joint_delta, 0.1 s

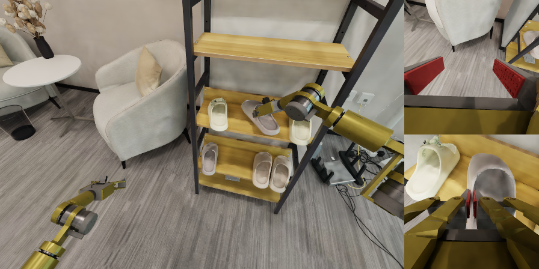R joints -38 76 -148 69 28 -56 -149, 777 -264 771, 64 21 -74, 31 -95 0, 4. L joints -79 -91 106 -100 20 44 -23, 565 410 538, 74 -1 -67, 0 -100 1, 83. Torso joints 80. Base. Camera 61 -1 1341, 71 -1 -70, -1 -100 0

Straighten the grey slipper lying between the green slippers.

R492514492510436465595496 B500500500
